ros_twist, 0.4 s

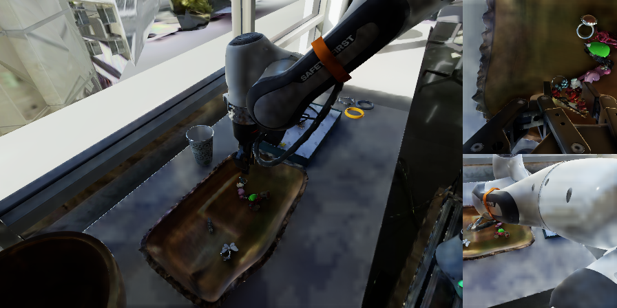R 536 181 86, 0 -3 -100, -33 94 -3, 38. Camera 203 568 574, 54 -53 -66, -72 -69 -4

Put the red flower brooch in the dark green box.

twist: {linear: {x: 0.018, y: -0.121, z: 0.000}, angular: {x: -0.01, y: -0.01, z: -0.54}}
gripper: {position: 0.000}
